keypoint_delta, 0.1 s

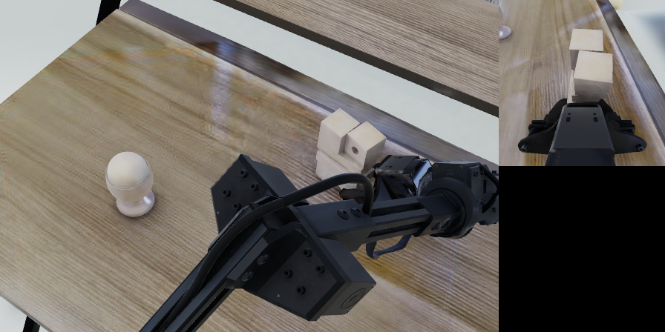R 127 571 395, -55 65 52, 69 0 72, 34. Camera 593, 0 80 60, 100 0 0

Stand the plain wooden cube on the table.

R500500500493499493508499508
